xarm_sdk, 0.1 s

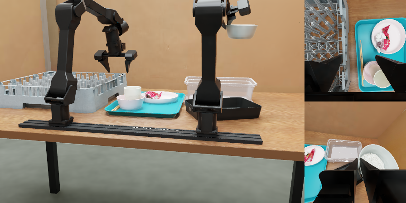R 324 -298 343, 73 -22 -65, -7 -97 25, 4. L 390 169 153, 30 -3 -95, -5 -100 1, 86. Camera -877 -260 319, 95 20 -23, 21 -98 0
right.set_servo_cartesian([323.7, -298.5, 343.2, 158.9, -45.7, 11.6])
right.set_gripper_position(38)
left.set_servo_cartesian([390.3, 169.1, 153.3, 179.3, -17.7, -2.9])
left.set_gripper_position(850)

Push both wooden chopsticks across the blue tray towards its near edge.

right.set_servo_cartesian([323.7, -298.5, 343.2, 159.0, -45.7, 11.5])
right.set_gripper_position(0)
left.set_servo_cartesian([388.6, 142.1, 96.8, 182.2, -6.6, -4.5])
